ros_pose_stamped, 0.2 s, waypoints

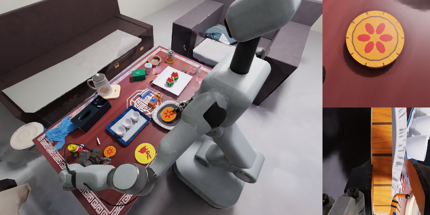R 269 1 66, 46 79 -40, 20 34 92, 31. L 401 583 90, 25 -44 -86, -87 -50 0, 98. Camera -49 535 1035, 36 -43 -83, -76 -65 0
right_pose: {position: {x: 0.2691, y: 0.0007, z: 0.0660}, orientation: {x: 0.218, y: 0.807, z: 0.530, w: 0.145}}
right_gripper: {position: 0.0308}
left_pose: {position: {x: 0.4012, y: 0.5832, z: 0.0904}, orientation: {x: 0.836, y: -0.482, z: 0.227, w: 0.130}}
left_gripper: {position: 0.0979}

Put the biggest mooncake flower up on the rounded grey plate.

right_pose: {position: {x: 0.2704, y: -0.0008, z: 0.0660}, orientation: {x: 0.222, y: 0.828, z: 0.497, w: 0.138}}
right_gripper: {position: 0.0519}
left_pose: {position: {x: 0.4012, y: 0.5834, z: 0.0902}, orientation: {x: 0.833, y: -0.483, z: 0.232, w: 0.134}}
left_gripper: {position: 0.0987}
